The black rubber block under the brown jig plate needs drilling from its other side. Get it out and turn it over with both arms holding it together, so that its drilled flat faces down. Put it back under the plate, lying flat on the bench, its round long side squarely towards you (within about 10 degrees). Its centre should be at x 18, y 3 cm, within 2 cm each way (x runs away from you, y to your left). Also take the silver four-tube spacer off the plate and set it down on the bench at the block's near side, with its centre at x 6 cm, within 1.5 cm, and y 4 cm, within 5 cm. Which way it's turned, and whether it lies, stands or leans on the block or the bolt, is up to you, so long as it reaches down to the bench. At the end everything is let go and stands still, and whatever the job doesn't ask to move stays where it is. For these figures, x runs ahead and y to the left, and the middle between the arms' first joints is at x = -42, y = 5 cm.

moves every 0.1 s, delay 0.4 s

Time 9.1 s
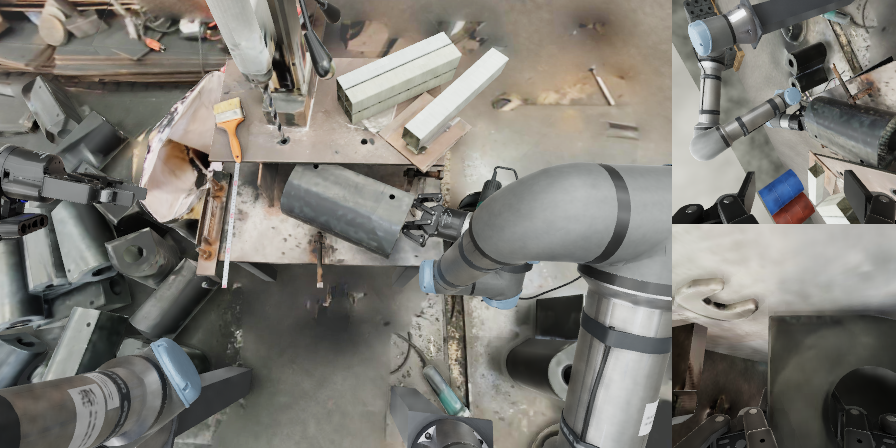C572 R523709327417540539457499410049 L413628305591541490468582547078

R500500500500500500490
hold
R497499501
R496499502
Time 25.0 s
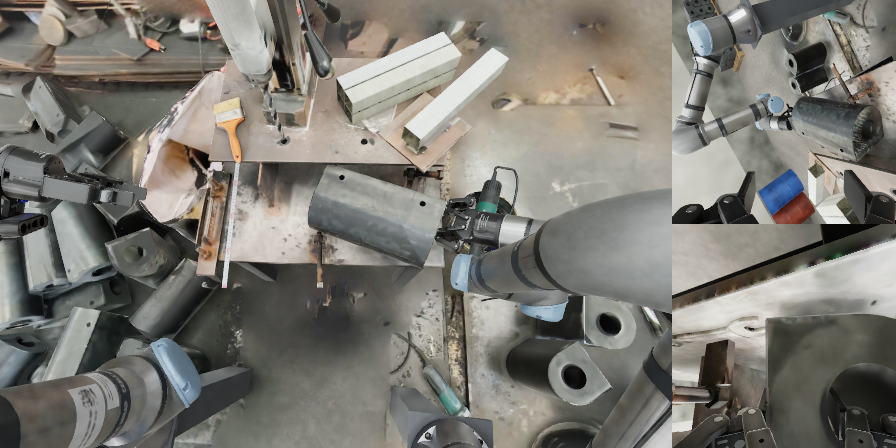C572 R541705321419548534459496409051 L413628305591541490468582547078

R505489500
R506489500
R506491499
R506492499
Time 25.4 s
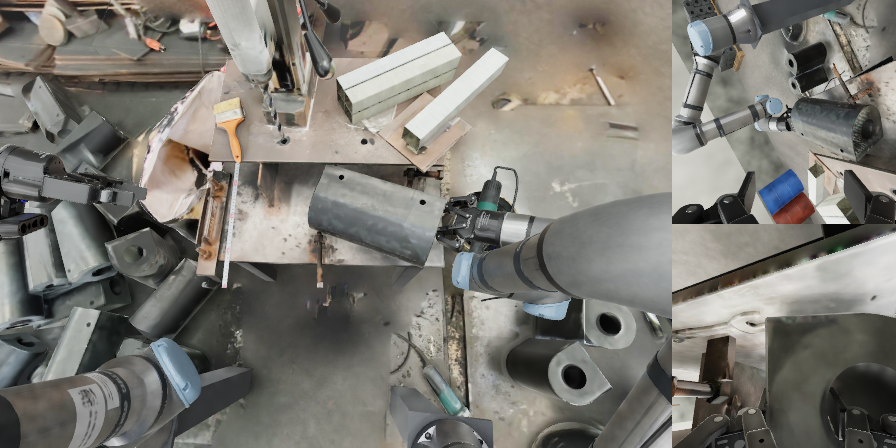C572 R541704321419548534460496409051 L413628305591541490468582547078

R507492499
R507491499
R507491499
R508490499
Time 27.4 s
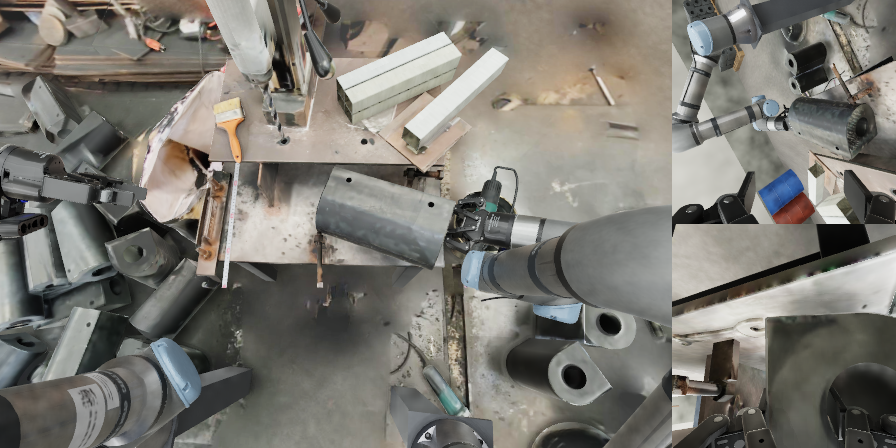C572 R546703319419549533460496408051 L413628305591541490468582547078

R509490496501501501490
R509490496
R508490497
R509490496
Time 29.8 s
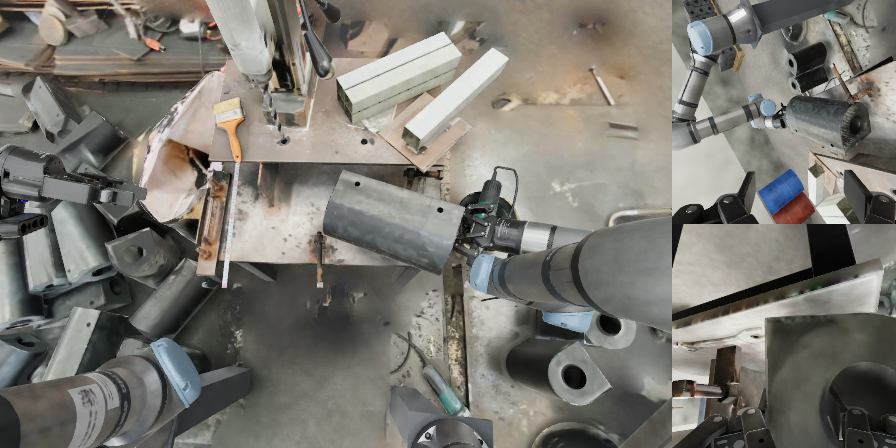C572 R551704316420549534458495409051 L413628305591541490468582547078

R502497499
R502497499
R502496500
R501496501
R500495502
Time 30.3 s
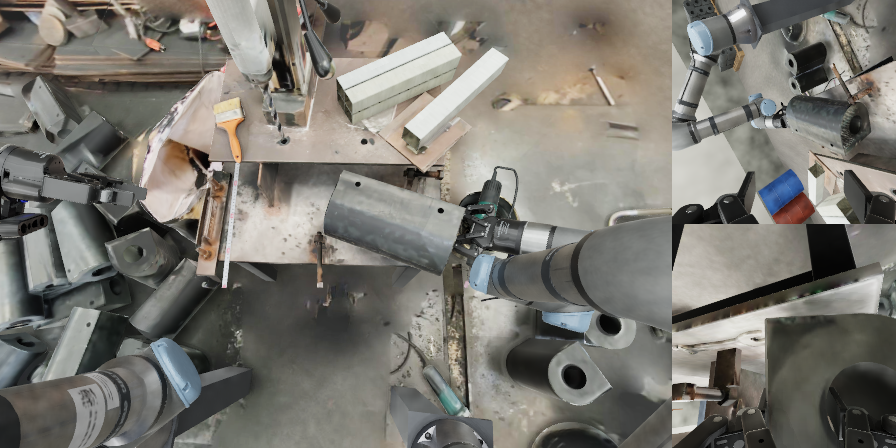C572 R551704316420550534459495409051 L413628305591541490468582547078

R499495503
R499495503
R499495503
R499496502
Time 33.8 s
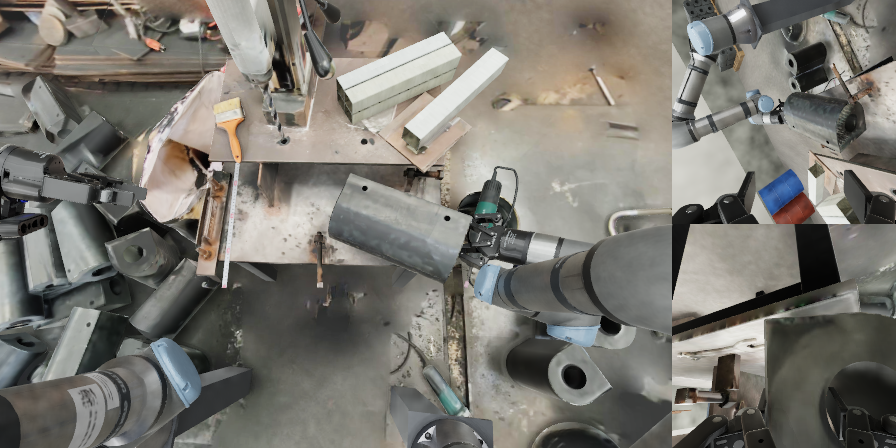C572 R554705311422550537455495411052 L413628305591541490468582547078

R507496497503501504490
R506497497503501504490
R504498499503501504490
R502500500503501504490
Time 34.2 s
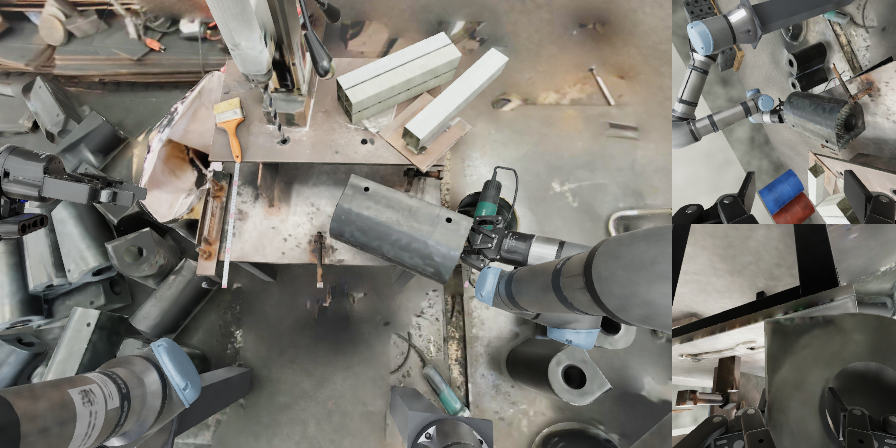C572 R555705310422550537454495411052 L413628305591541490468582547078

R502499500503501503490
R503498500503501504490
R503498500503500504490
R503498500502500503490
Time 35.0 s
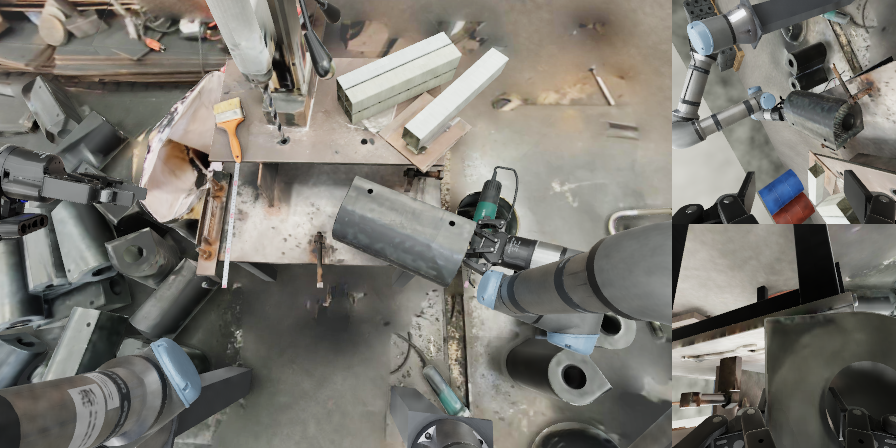C572 R556707309420546539453495412052 L413628305591541490468582547078

R500499501502500502490
R501499501
R501500501
R502500500502500502490
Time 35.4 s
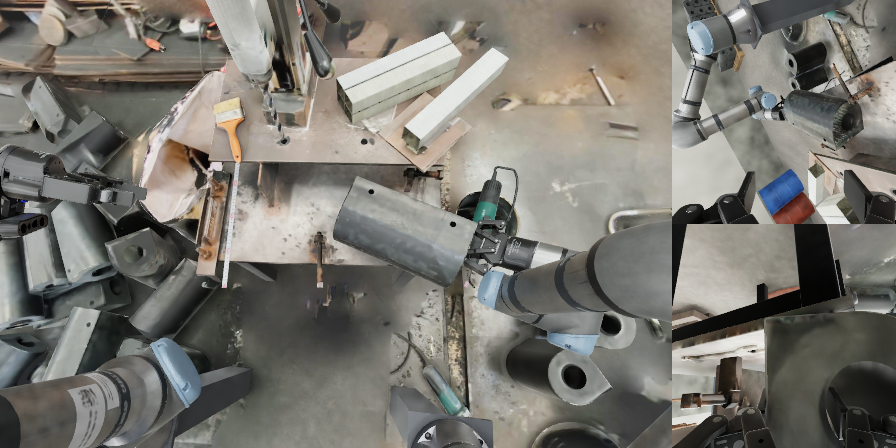C572 R557708309419544540454495412052 L413628305591541490468582547078

R502499500
R502499500
R502499500
R502498500
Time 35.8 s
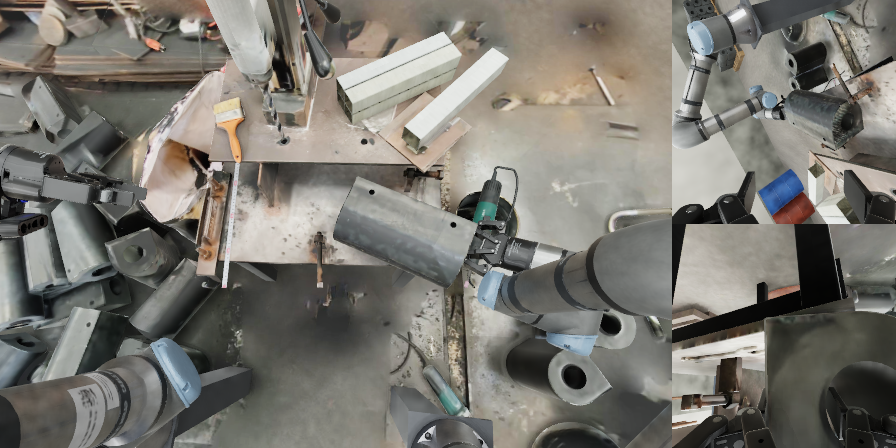C572 R557708309419543540454495412052 L413628305591541490468582547078

R502497500
R501497501
R501497501
R500500500500500500490
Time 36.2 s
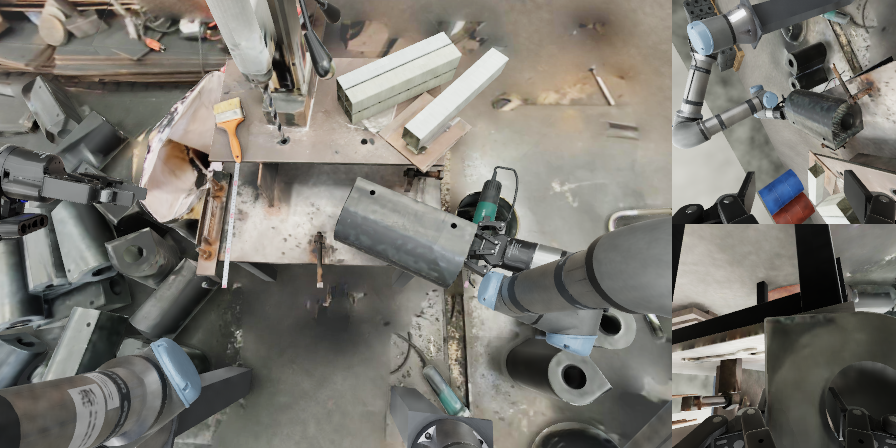C572 R557709309419542540454495411052 L413628305591541490468582547078

hold
R499500500
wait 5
R499500500500500500515
R499500500500500500515
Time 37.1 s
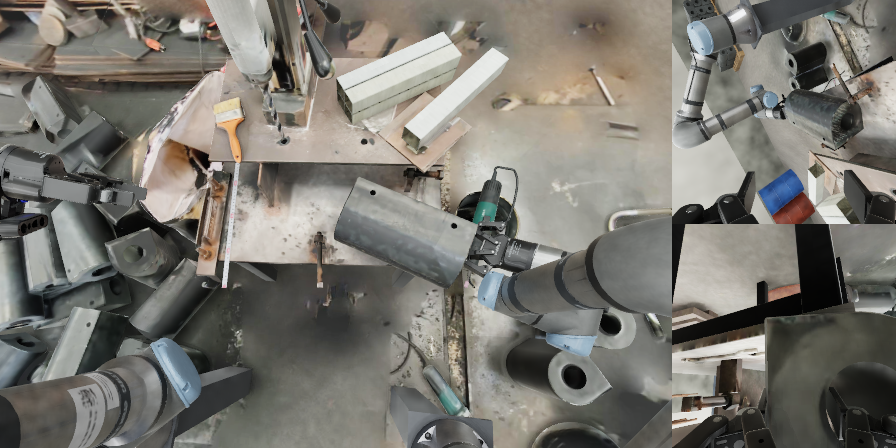C572 R557709309419542540454495411051 L413628305591541490468582547078

R499500500500500500515
R499500500500500500515
R499500500500500500514
hold
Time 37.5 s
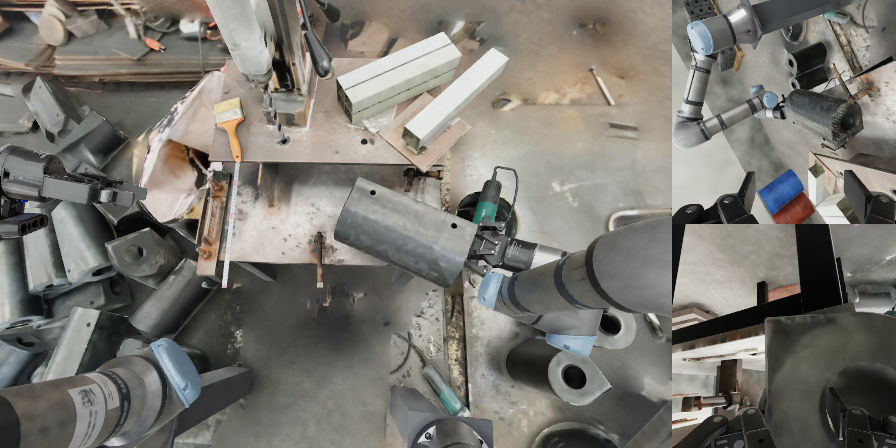C572 R557709309419542540454495411051 L413628305591541490468582547078

hold
hold
hold
hold
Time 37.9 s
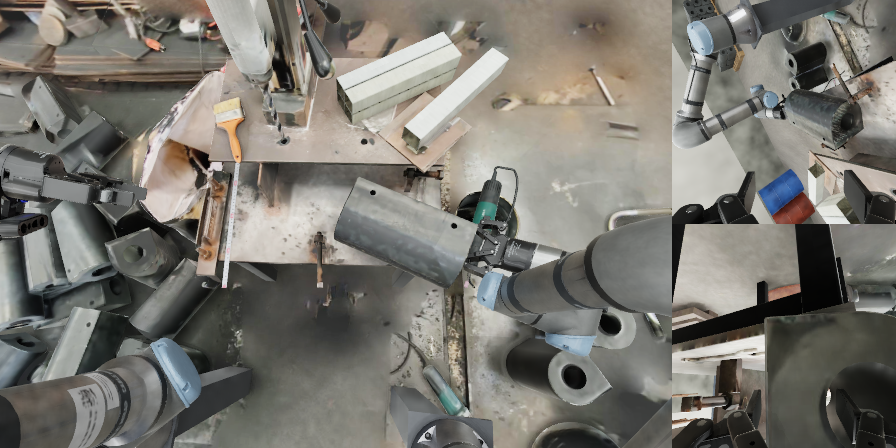C572 R557709309419542540454495411066 L413628305591541490468582547078

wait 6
R502499499
R503498497
R506496496
R509494495
R511493495 L508504501
R513492495 L515508503
R514492495 L531516505499500499500
R514492494 L545523508
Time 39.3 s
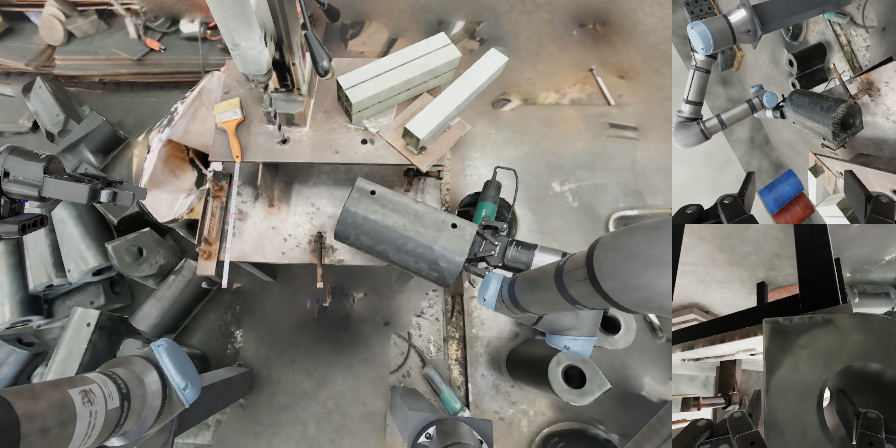C572 R558709308419542540454495412066 L413628305591541490468582547078

R514492494 L564533511
R514492494 L579541513498499499500
R515492494 L591546515
R515492495 L598550516498499498500
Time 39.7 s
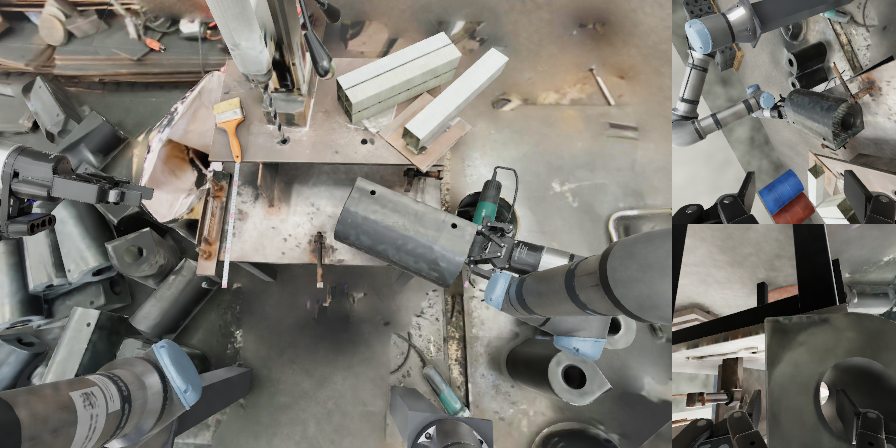C572 R560708307419542540454495412066 L417630306591541490468582547078

R514493492 L602552516498499498505
R512494489 L603553516498499498505
R504495479501499501500 L601558515498499498506
R496496469 L598562515497498497506
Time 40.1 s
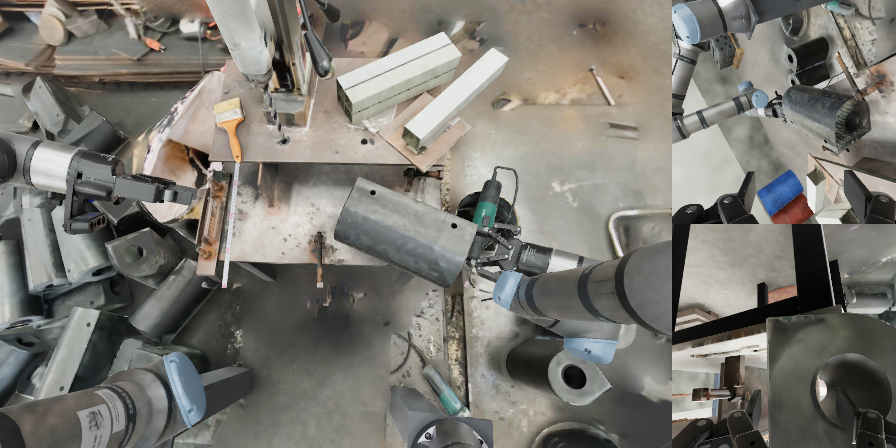C572 R564706305419542540454495412066 L434639309591540490468583546078

R489496461 L588572515496498496500
R484495456501498502500 L579580516495497495500
R481495454 L564582514495497495500
R480495453 L552582513495497495500
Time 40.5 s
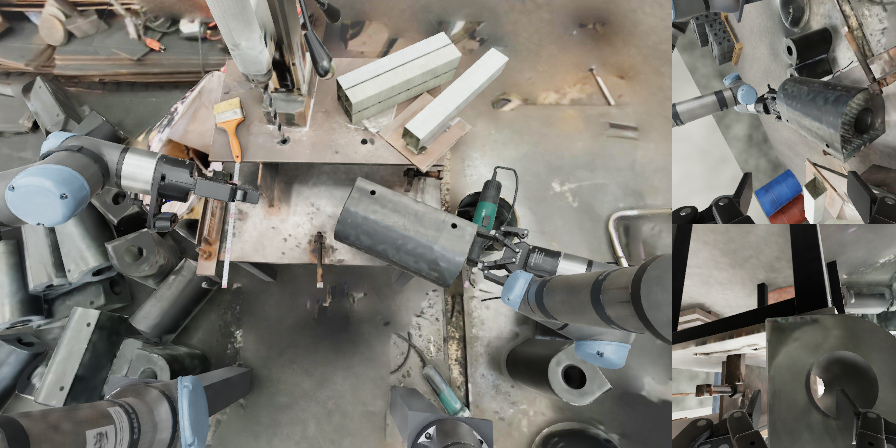C572 R566705302418542540454495411066 L458652314592539491469584544082

R481496458501499502500 L540573510495498496500
R483496462 L532564509496498496500
R485498473 L524550507497498497500
R486499482 L518540506498498498500
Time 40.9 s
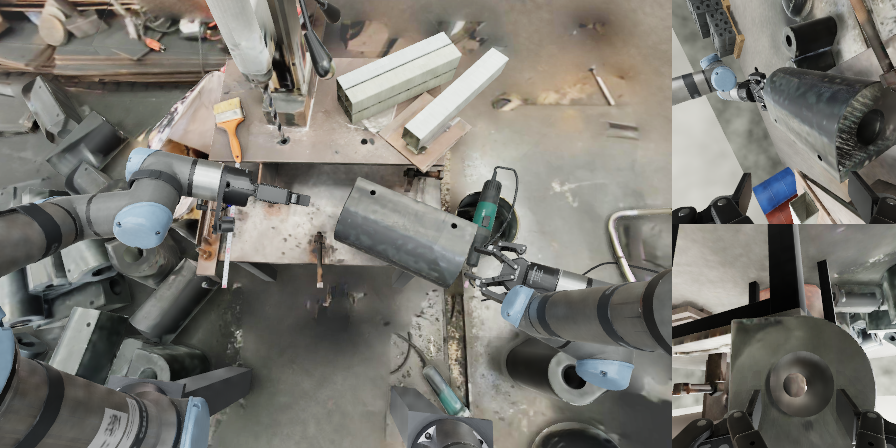C572 R563704292417541539455495411066 L477671319593536492470586541083

R490500490 L511526504
R494501495 L507516502
R496501498 L504509501
L502504501
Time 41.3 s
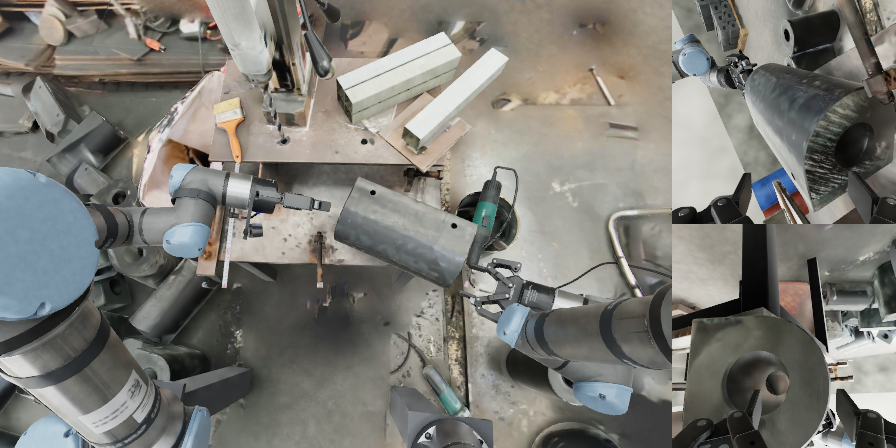C572 R558703283417539539456495410066 L485687321594533492472589537083

L501502500
hold
hold
hold
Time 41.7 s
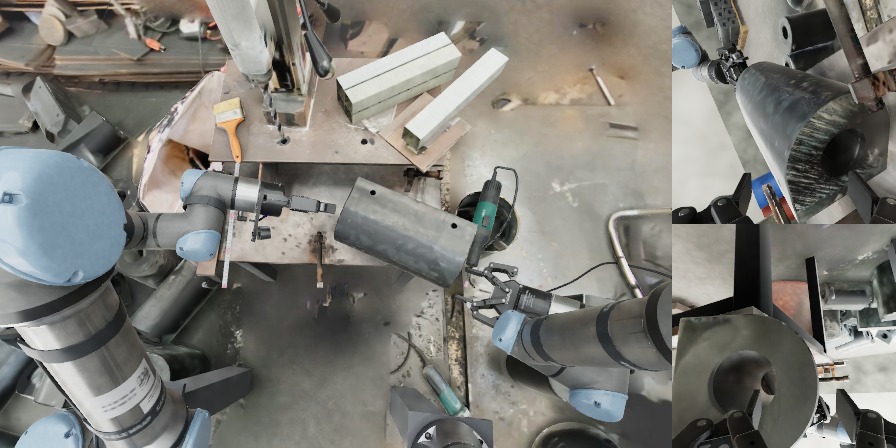C572 R557703281417539539456495410066 L488691322595532493473589536083

R498501501500499500500 L503502499
R497502502 L506503499
R493504504500498500500 L510504497
R491506506 L514505497
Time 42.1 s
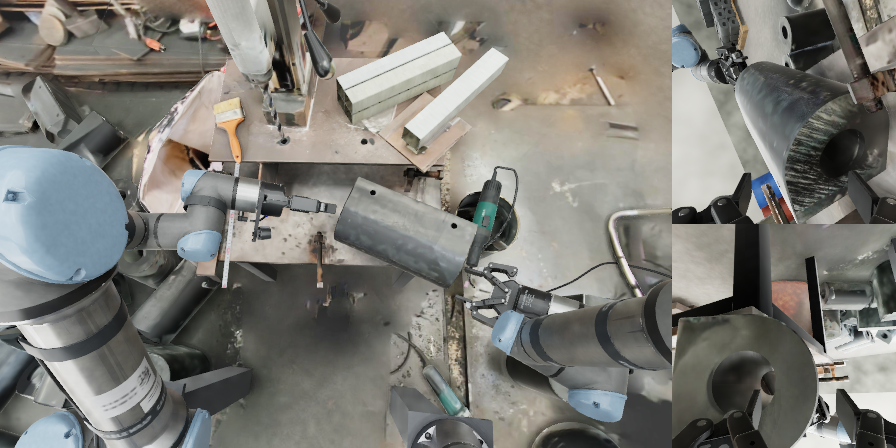C572 R556704281417539539456495410066 L488692322595532493473589536083

R489506507 L517505496
R488507508 L518506496500499500500
R487507508 L519506496
R486507508 L520505497
R486507507 L520505497
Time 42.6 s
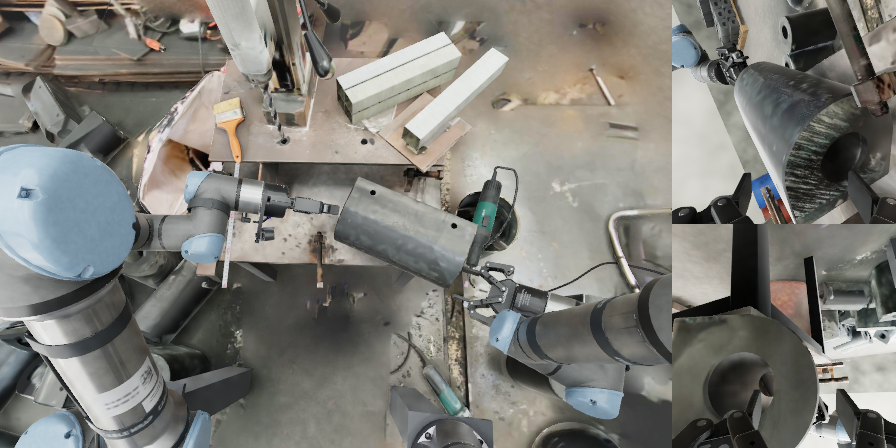C572 R555704282416539538457495410066 L490693321595532493473589536083

R486507507 L520505497
R486507507 L520505497
R486507507 L520505497
R487506506 L520506497
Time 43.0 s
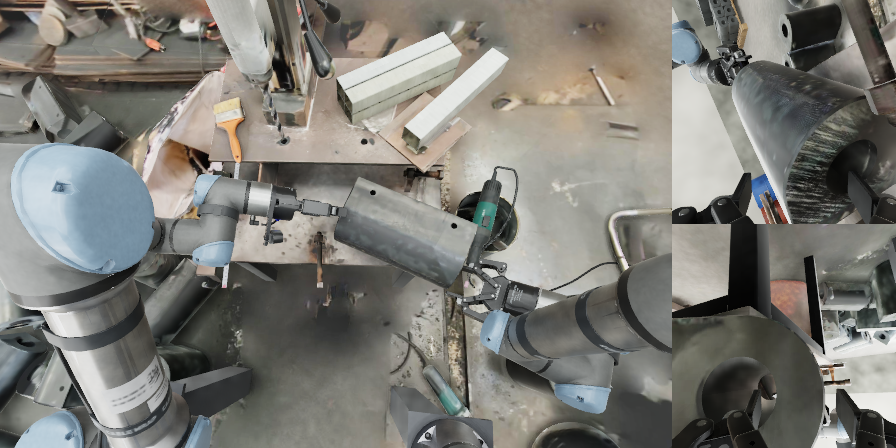C572 R552706283416539537458495410066 L494694321595532494472589536083

R489505506 L520506497
R493503504 L518505497
R496502503 L516504498
R498501502 L511503498
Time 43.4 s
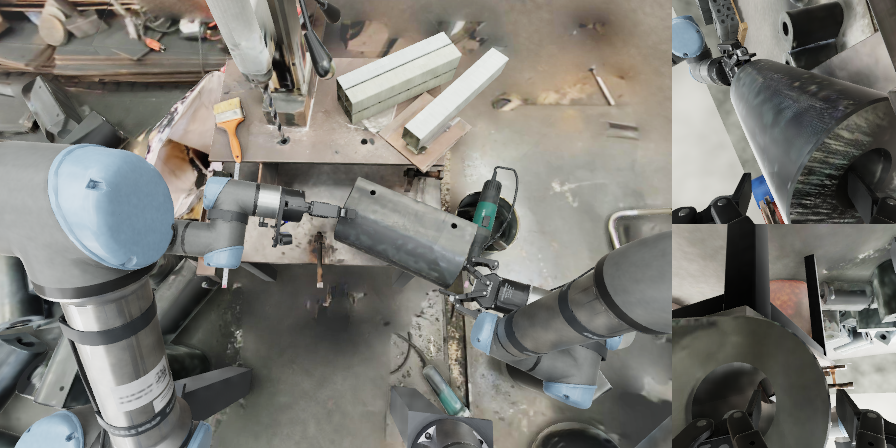C572 R548708285416539537458495410066 L499695320595532494472589536083

L507502499
L504501500
hold
hold
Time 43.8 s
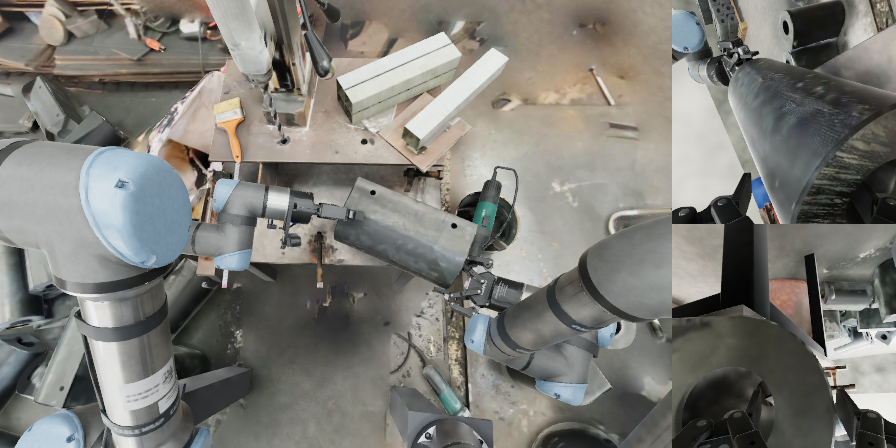C572 R546709286416539537458495410066 L503696319595532494472589536083

hold
hold
R500500500500500500460
R500500500500500500460
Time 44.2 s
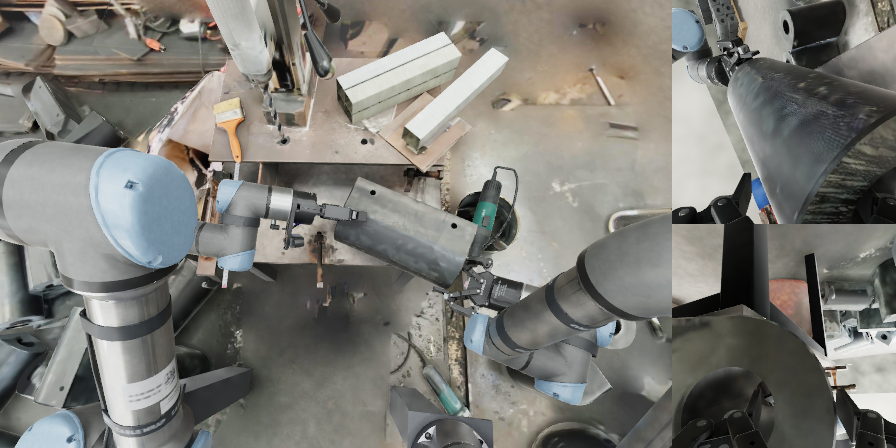C572 R546709286416539537458495410066 L505697319595532494472589536083

R500500500500500500460
hold
R500500500500500500460
R500500500500500500460
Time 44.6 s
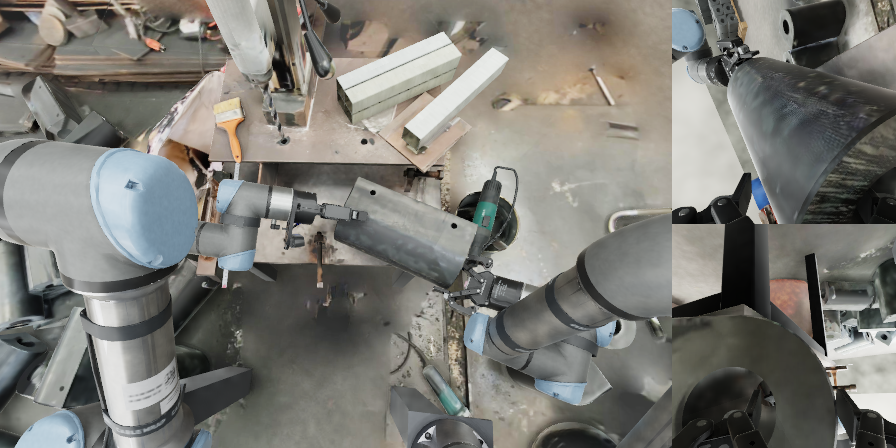C572 R546709287416539537458495410066 L505697319595532494472589536083

R500500500500500500460
R500500500500500500460
hold
hold
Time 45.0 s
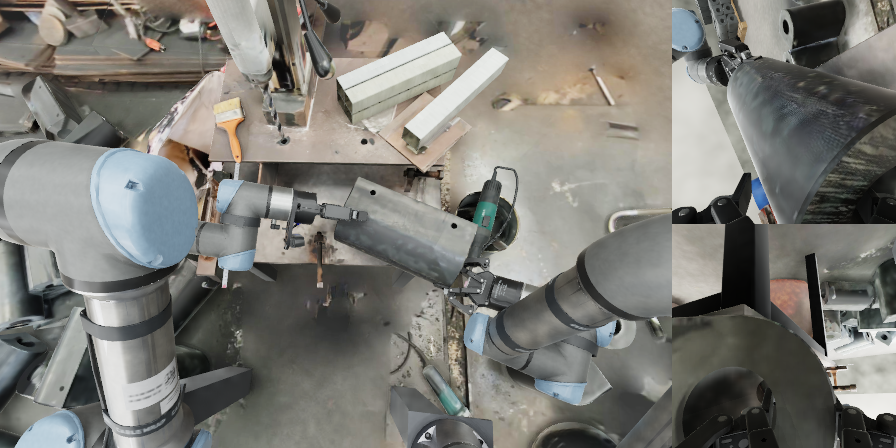C572 R546709287416539537458495410046 L505697319595532494472589536083

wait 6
R500499499 L499497499
R500498499 L500495498
R500497499 L500492498
R500495500 L501489498
R499491500499500501490 L502487497499500499500
R499487500498500501490 L502485497
R499481499496499502490 L503483495497500497500
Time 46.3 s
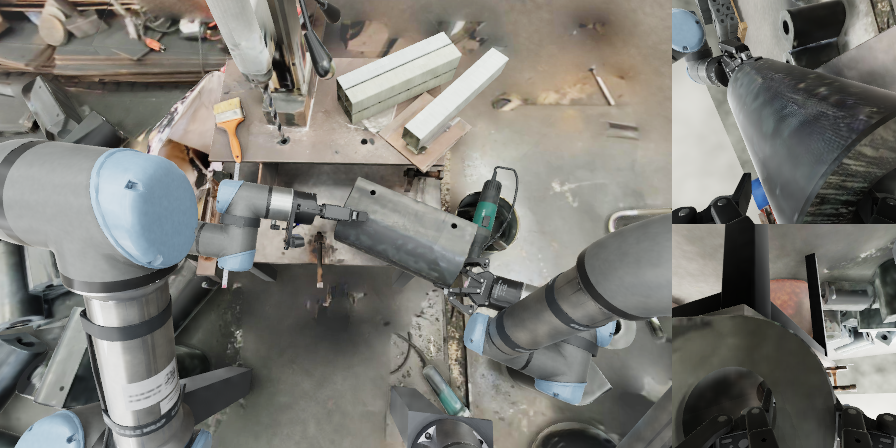C572 R546709287416539537458495410046 L505697319595532494472589536083

R500477498496499503490 L504479494496501496500
R502472497493498504490 L505474492494500495500
R503468496491498505490 L506470491492500494500
R505466494488497507490 L507468491489499494494
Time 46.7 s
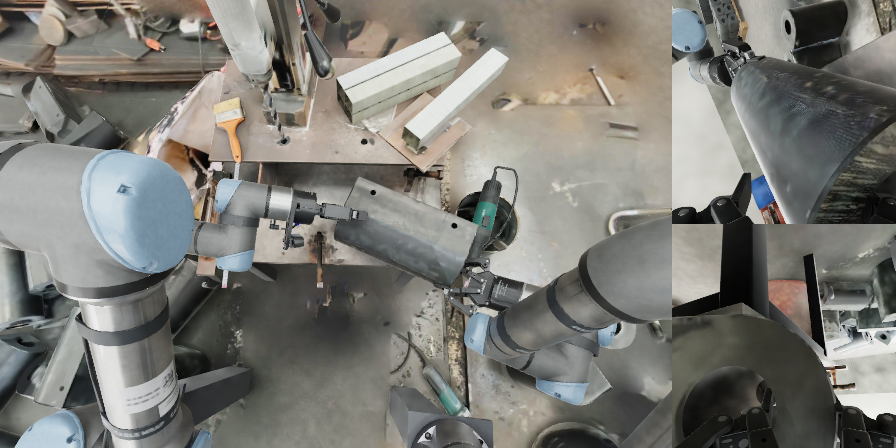C572 R546708286416540537458493410046 L505694318595532494472589535084

R507465493486497509490 L507468490487498495494
R509465493483496510490 L508468491484497497492
R510465493480496511490 L508469492482496498490
R510467494478496512490 L508471492481495499492
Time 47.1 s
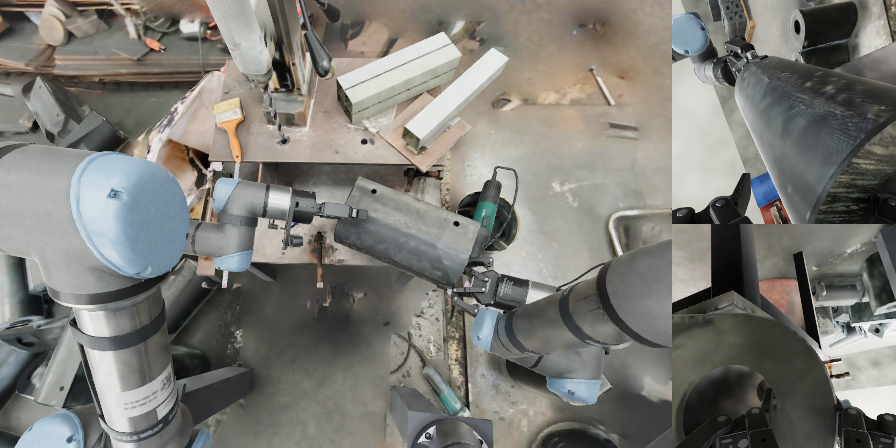C572 R546703285414540533459486410047 L505690317595529493474592531085

R511468495477495512490 L505475494480493499495
R511471496476495512490 L506472495477491499500
R511472498476495512490 L505474495478491500500
R510474500476495512490 L504479496480491500500
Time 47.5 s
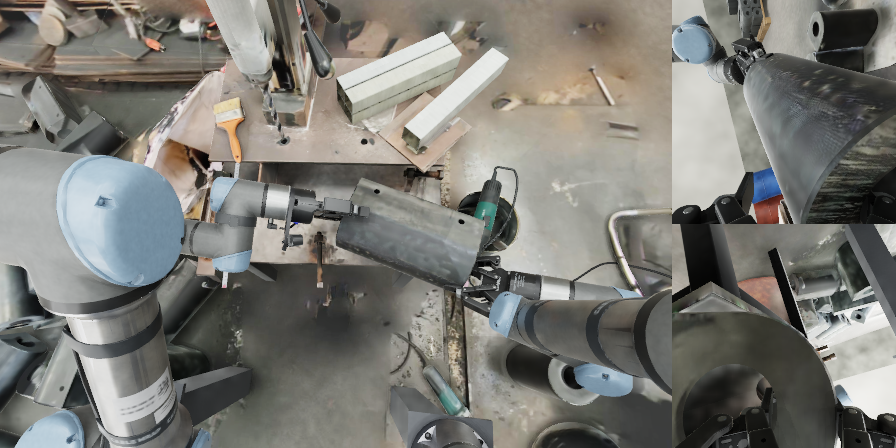C572 R548697283411538526463472412047 L506686316596527493475595521080

R510476502476494512490 L504482496482490501500
R509478504475494512490 L503484496485490500500
R509480505475494511490 L503486496487490500500
R508482507474494511490 L502487496490491499495
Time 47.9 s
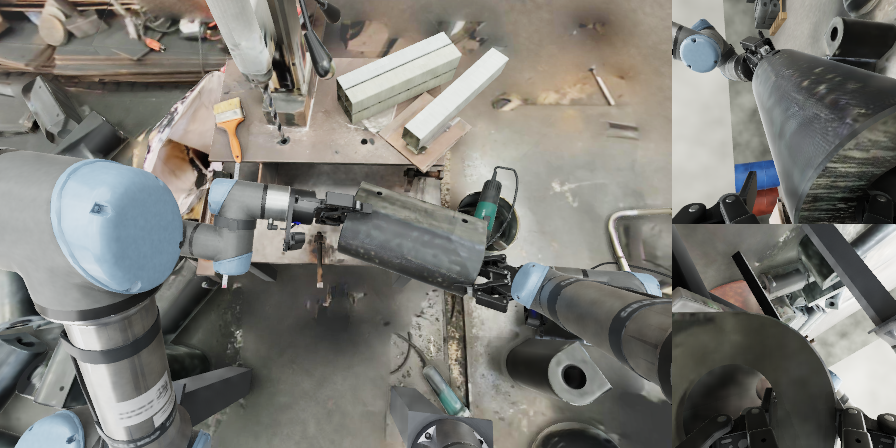C572 R551690282406532513471448419047 L507681315596526494474597500075

R507484508474495510490 L502485496490489499495
R505485511474495510490 L502485496493490498494
R505486512474495510490 L501485495494490497490
R504487513473495509490 L501481495494488496500
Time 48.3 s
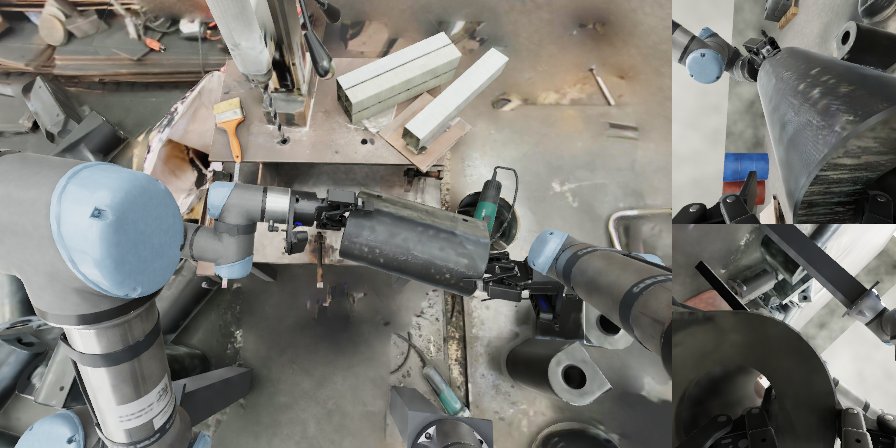C572 R553685282403524503481430431047 L508679314596526497474596487075

R505489513473495509490 L501481494496489496500
R504491510479496507490 L501480494496489495500
R504492509480496506490 L501479493497490495500
R504491511477495507490 L501479493497490495500
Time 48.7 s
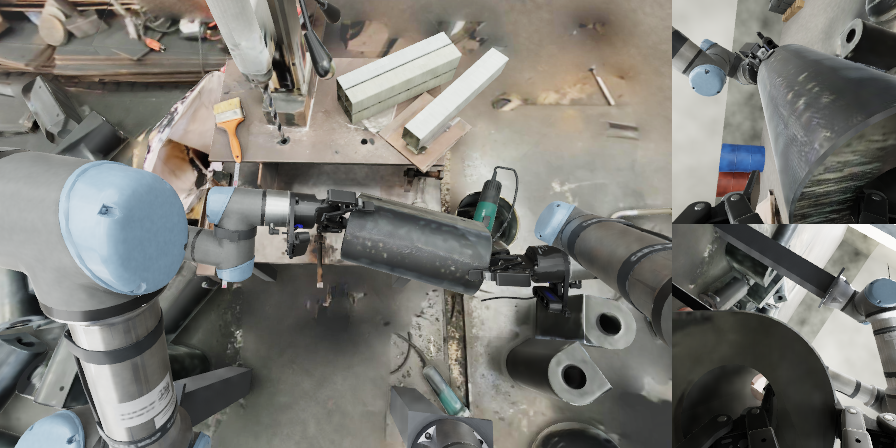C572 R555682285401516494490416447047 L507679314596527500474595483070

R504491510479496507490 L501480493498491495500
R504493509480496506490 L501481494499491495500
R503493508482496506490 L501479493499491495500
R503495508483497505490 L501482494500493495500
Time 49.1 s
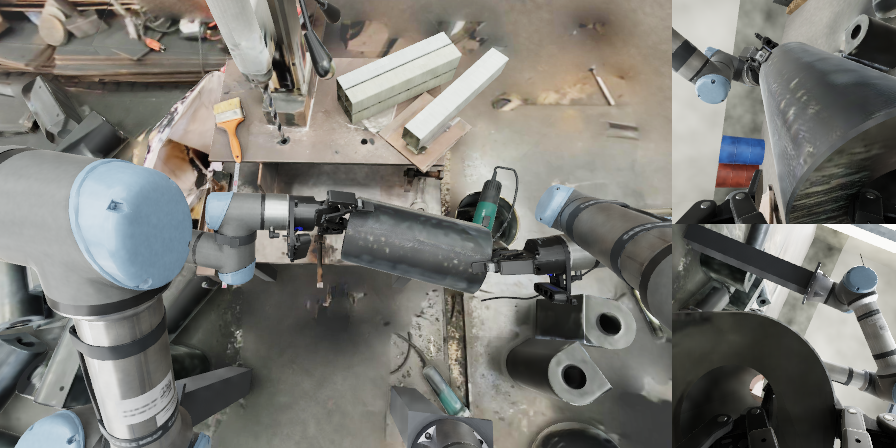C572 R556680287401509489496408462047 L507679313596526504475595479066

R502495506486497504490 L501484494500494496500
R502495506487497504490 L502482494501494496500
R502496505487498504490 L502484495501495496500
R502496505487498503490 L502488496501497497500
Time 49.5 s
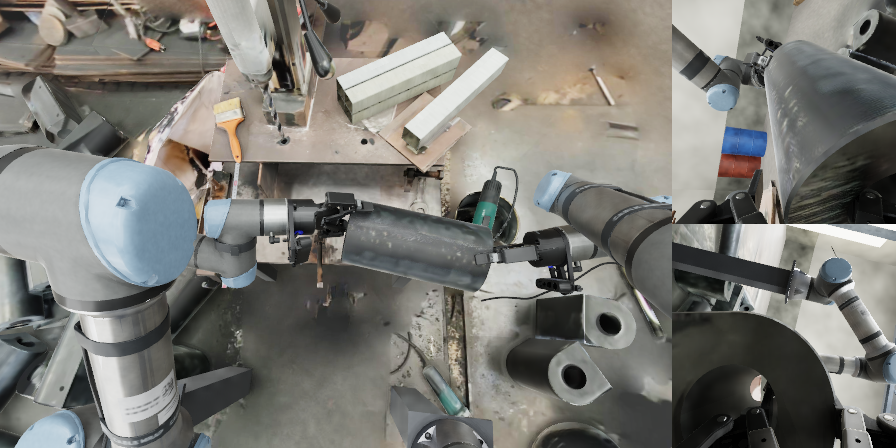C572 R556679289401502485501403476047 L507677313596525508478595476066

R502496505488498503490 L502487496501496497500
R502497504489498503490 L501487496502497497500
R501497503492498502490 L502486497502497497500
R501497502492498502490 L501488497502498497500
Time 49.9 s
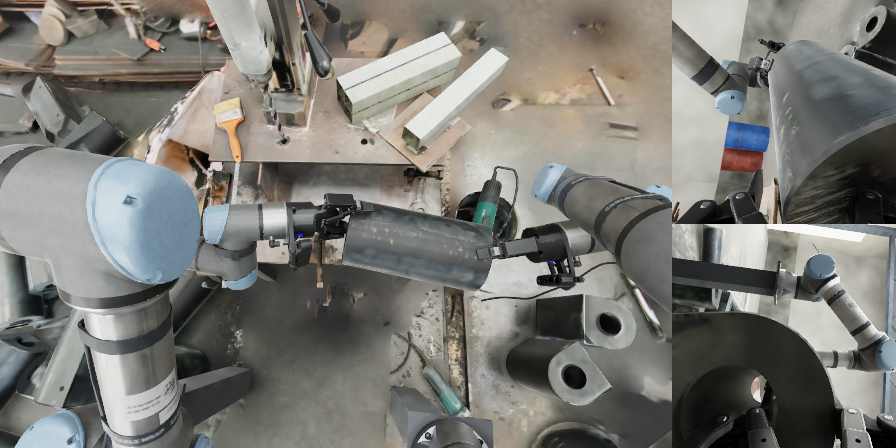C572 R557678291402496483506401488047 L507676312597524511480595475066

R501497502493498502490 L501488497502498497500
R501497502492498502490 L501490497502499498500
R501497502492498502490 L501493498
R501497503491498503490 L501495498
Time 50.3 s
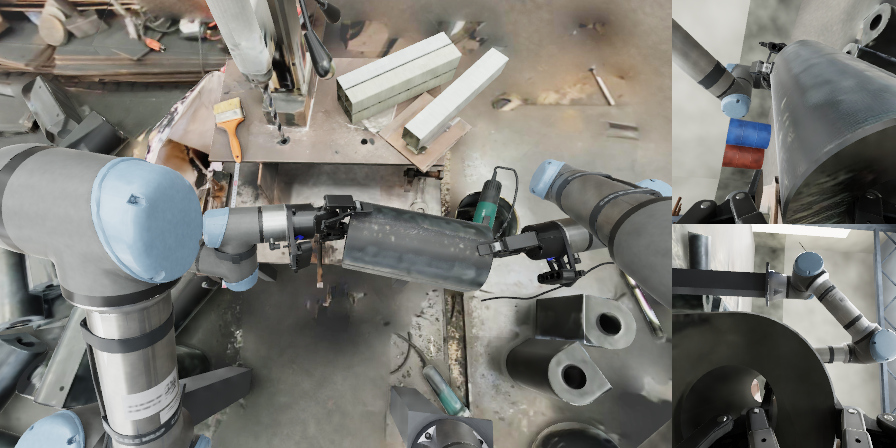C572 R558678292402493482508400497047 L507676312596523513481595474066

R501497503491499503490 L500495499501499499500
R501497503491499503490 L500495499
R501497502493499502490 L500495499
R501497502493499502490 L500494499
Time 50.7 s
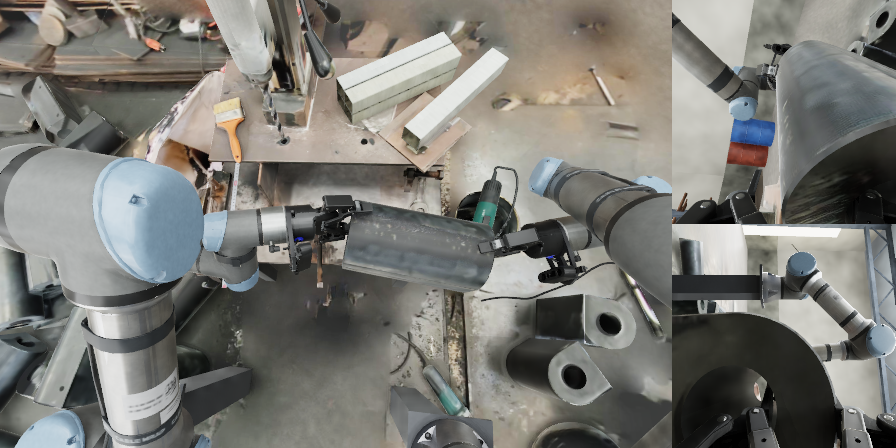C572 R558678293402491481509400502046 L507674311597521515483595474066

R502497502493498502490 L500495499
R502496503491498502490 L501495499
R502496502491498502490 L501496499
R501496501493499502490 L501496500
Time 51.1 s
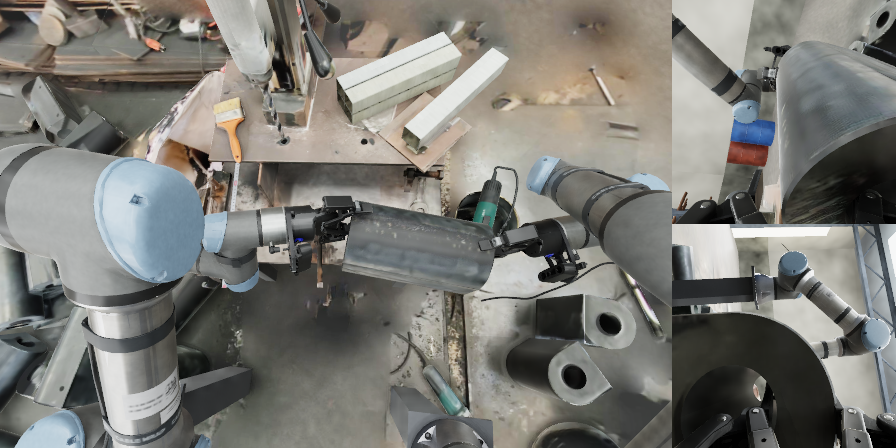C572 R558678294403488481511401508046 L507674311597521515483595474066

R501497500495499501490 L501497500
R500497500 L501497500
R500497499 L501497500
R500497499 L501497500
